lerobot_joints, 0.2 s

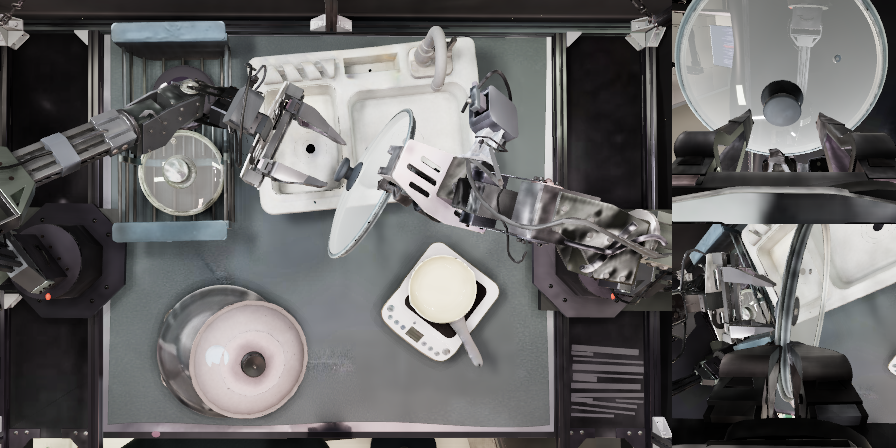R joints -11 -11 -1 -8 70 105, 106 -71 334, 22 49 -84, -36 -76 -53, 2. L joints 39 13 26 -108 68 126, 146 1 254, -42 -91 4, 91 -42 -7, 55. Camera 48 -4 959, 2 -1 -100, 0 -100 1
{"right_j1.pos": -10.9, "right_j2.pos": -10.7, "right_j3.pos": -0.7, "right_j4.pos": -8.4, "right_j5.pos": 70.0, "right_j6.pos": 105.2, "right_grip.pos": 3, "left_j1.pos": 39.0, "left_j2.pos": 13.2, "left_j3.pos": 26.1, "left_j4.pos": -108.3, "left_j5.pos": 67.7, "left_j6.pos": 126.2, "left_grip.pos": 99}

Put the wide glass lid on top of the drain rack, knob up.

{"right_j1.pos": -10.9, "right_j2.pos": -10.7, "right_j3.pos": -0.7, "right_j4.pos": -8.4, "right_j5.pos": 70.0, "right_j6.pos": 105.2, "right_grip.pos": 0, "left_j1.pos": 36.3, "left_j2.pos": 16.5, "left_j3.pos": 24.4, "left_j4.pos": -111.3, "left_j5.pos": 67.0, "left_j6.pos": 127.6, "left_grip.pos": 100}
